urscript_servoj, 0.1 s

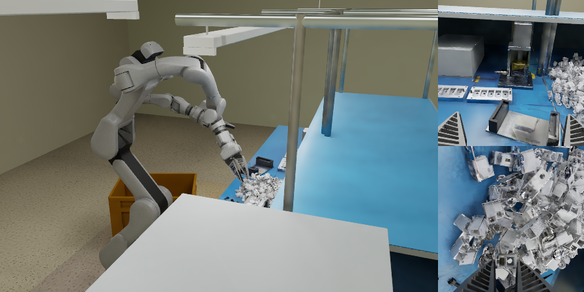R joints 59 12 -137 -96 120 -61 -43, 527 -72 87, 59 -32 -74, 81 16 57, 23. L joints 127 -15 -6 -163 2 16 -17, 337 260 199, 93 0 -36, 1 -100 2, 119. Camera 993 -1658 848, -33 88 -34, 94 35 0
servoj([1.0341, 0.2101, -2.3870, -1.6733, 2.0913, -1.0590, -0.7470]) # right
rq_move(205) # right
servoj([2.2186, -0.2670, -0.1062, -2.8431, 0.0370, 0.2753, -0.2960]) # left
rq_move(2) # left

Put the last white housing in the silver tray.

rq_move(227) # right
